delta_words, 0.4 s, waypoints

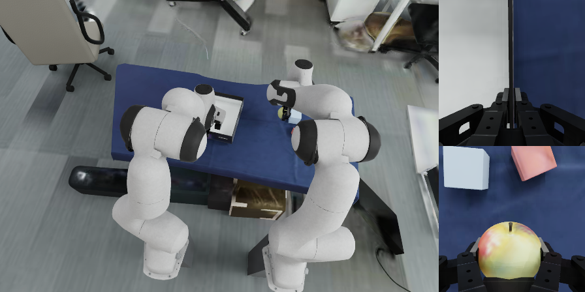R 338 1061 756, 0 100 0, -11 0 -99, 50. L -39 1123 672, 2 100 -2, -26 -2 -97, 4. Camera 1197, 2 88 47, 100 -2 0

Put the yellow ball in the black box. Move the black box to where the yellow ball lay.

R up 2 near 6 tipaway 0 close 40 L right 101 up 3 near 23 tipaway 1 ccw 9 tipleft 1 close 4
